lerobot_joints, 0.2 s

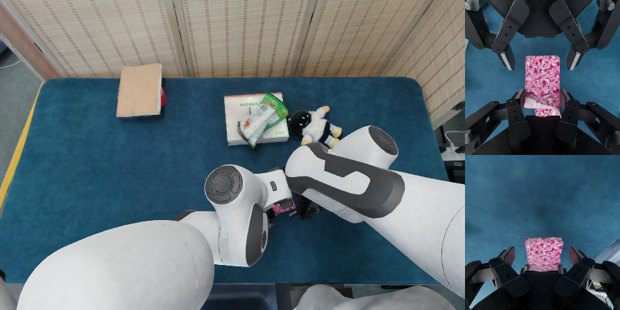R joints 22 -15 -20 -168 34 144 6, 301 -172 102, -10 40 -91, -97 -23 0, 85. L joints -38 3 -18 -153 -51 172 26, 285 -119 104, 7 -34 -94, -98 -22 0, 53. Camera 131 -23 871, 37 -1 -93, -6 -100 -2
{"right_j1.pos": 22.3, "right_j2.pos": -15.0, "right_j3.pos": -20.3, "right_j4.pos": -167.8, "right_j5.pos": 33.7, "right_j6.pos": 144.1, "right_j7.pos": 5.7, "right_grip.pos": 100, "left_j1.pos": -38.1, "left_j2.pos": 3.0, "left_j3.pos": -18.4, "left_j4.pos": -153.3, "left_j5.pos": -51.3, "left_j6.pos": 171.9, "left_j7.pos": 25.7, "left_grip.pos": 63}

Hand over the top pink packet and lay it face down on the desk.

{"right_j1.pos": 22.3, "right_j2.pos": -15.0, "right_j3.pos": -20.3, "right_j4.pos": -167.8, "right_j5.pos": 33.7, "right_j6.pos": 144.1, "right_j7.pos": 5.7, "right_grip.pos": 95, "left_j1.pos": -38.2, "left_j2.pos": 3.0, "left_j3.pos": -18.4, "left_j4.pos": -153.3, "left_j5.pos": -51.2, "left_j6.pos": 171.9, "left_j7.pos": 25.6, "left_grip.pos": 45}
